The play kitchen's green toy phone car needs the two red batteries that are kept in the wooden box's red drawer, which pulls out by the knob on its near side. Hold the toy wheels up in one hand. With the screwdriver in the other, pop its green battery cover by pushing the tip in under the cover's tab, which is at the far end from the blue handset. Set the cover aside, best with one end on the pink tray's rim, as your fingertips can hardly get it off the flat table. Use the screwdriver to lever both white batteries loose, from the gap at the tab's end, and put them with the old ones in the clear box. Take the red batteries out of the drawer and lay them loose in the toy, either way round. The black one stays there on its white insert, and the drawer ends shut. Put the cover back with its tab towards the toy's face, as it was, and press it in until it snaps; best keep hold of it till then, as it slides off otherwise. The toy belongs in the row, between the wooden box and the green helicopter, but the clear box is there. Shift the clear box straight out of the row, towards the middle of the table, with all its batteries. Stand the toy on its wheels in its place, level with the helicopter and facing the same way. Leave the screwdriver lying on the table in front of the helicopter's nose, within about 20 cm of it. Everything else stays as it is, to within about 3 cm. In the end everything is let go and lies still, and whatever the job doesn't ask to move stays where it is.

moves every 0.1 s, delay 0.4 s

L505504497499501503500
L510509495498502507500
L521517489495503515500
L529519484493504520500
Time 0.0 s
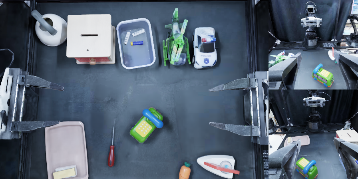C583 R536609258400500503503501600064 L457607260600495496496495400065

L533523481488502527500
L534524481485500531500
L532523482485496534500
L530520483486493535500
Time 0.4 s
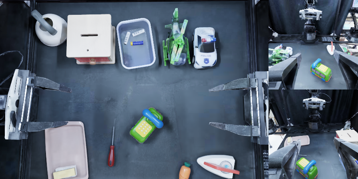C583 R536609258400500503503501600064 L464615257599516493496487401065

L527518484489490536500
L526517486490487536500
L526516485492484535500
L526515485494482534500
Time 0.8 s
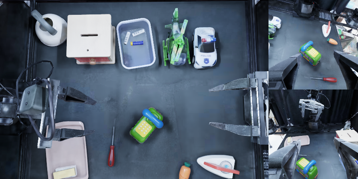C583 R536609258400500503503501600064 L475626251583555492512467406065

L527517484497481533500
L529518484500480531500
L529524485503482527500
L528527486504484523500
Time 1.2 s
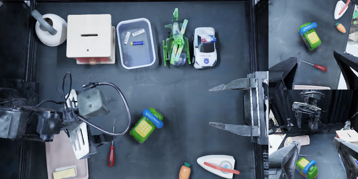C583 R536609258400500503503501600064 L484635246550586498547471417065

L522527491504489516500
L516524495503493510500
L511527499502497503500
L509530501
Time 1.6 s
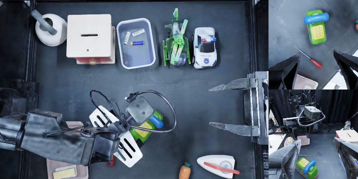C583 R536609258400500503503501600064 L493646242519598506570491429065

L507523502
L504517503
L502504503
L501496503
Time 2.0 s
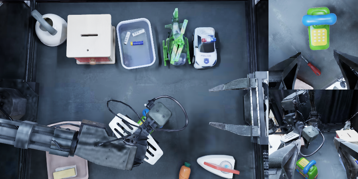C583 R536609258400500503503501600064 L498660240509599510574500433065

L500492503
L500491503
L501491504
L501491503
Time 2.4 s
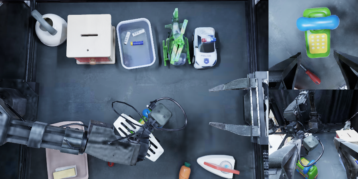C583 R536609258400500503503501600064 L499666240509599510574500433065

L501491501
L501491500
L500493500
L500496500
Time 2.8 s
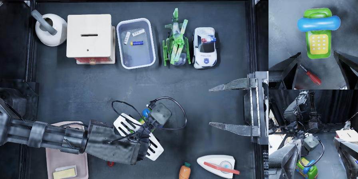C583 R536609258400500503503501600064 L498666241509599510574500433065

hold
hold
hold
L502505498
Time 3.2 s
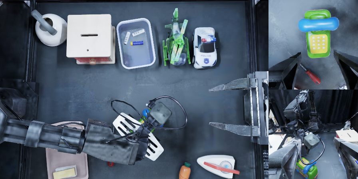C583 R536609258400500503503501600064 L499664241510599510574499433065

L505509496
L505514496
L505520498
L504523498
L502525499
L500526500
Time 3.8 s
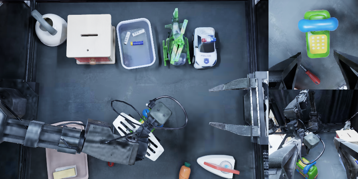C583 R536609258400500503503501600064 L499665241511599510574498433065

L500527501
L500530502
L501532503
L500529504
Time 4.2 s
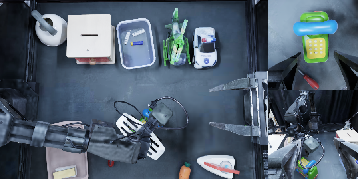C583 R536609258400500503503501600064 L501670240512599510574497433065

L499525503
L499518502
L499513501
L498511501
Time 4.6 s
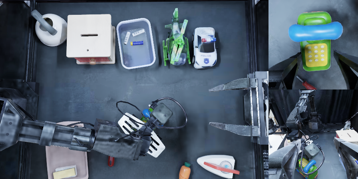C583 R536609258400500503503501600064 L502676241512599510574497433065

L498510501
L498509501
L498509501
L498507501
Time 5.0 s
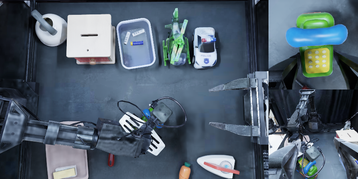C583 R536609258400500503503501600064 L502679241512599510574498433065

L499505501
L499503501
hold
hold
hold
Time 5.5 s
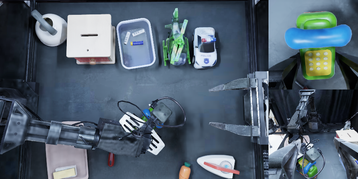C583 R536609258400500503503501600064 L501681241511599510574499433065

L500500499500500500460
L500499500500500500460
L500500499500500500460
L500500499500500500460
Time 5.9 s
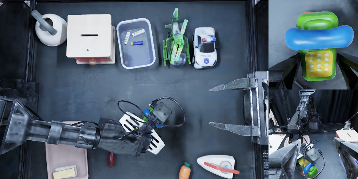C583 R536609258400500503503501600064 L501681242511599510574499433062

L500500499500500500460
R499506497495499499500 L499493500
R499512495491498498500 L498486499
R497521490479497497500 L497478499503503500490
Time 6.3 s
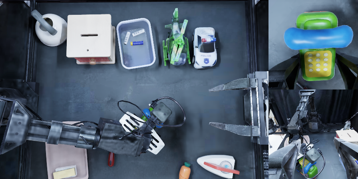C583 R536609258400500503503501600064 L501681242511599510574499433060

R496528487471496496500 L498472500505506499490
R496529484462496497500 L501466499512514496490
R497527485457497497500 L503463496518522494490
R498524486454498497500 L503466494524528494490
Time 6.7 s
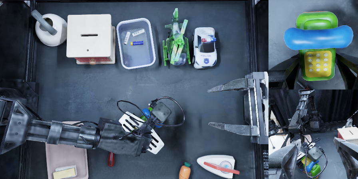C583 R535612258400501503503513599064 L500681242508599512574502433060

R498522487453498497500 L501468495528532495490
R498519488454498498500 L500471498529532495490
R498519489454498498500 L499471498528531495490
R499518488454498497500 L499471499524526495490
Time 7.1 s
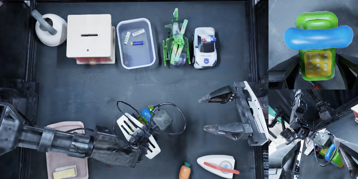C583 R534621254400504498501562578064 L499673243514595529559516421060

R499518488454498496500 L499471498519522495490
R499518487454498495500 L499474498513515496490
R499519488455498495500 L499477498509510496490
R498521488455499494500 L500482498505506497490
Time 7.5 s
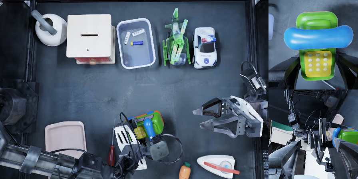C583 R533628252400504495502596526064 L497668243530580551529543415060

R497522488456499493500 L500486497502503498490
R493525488458500492500 L501488497
R489527489461500491500 L501489497
R485524490469501493500 L502489497499502498490
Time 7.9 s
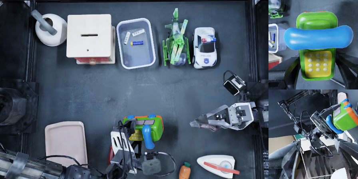C583 R532636248401506491509591459064 L497663244539573556518554418060

R482520491477501494500 L502489497499502497490
R482516492488500498500 L501492497
R483513493496499500500 L501495498
R489505494 L500498499
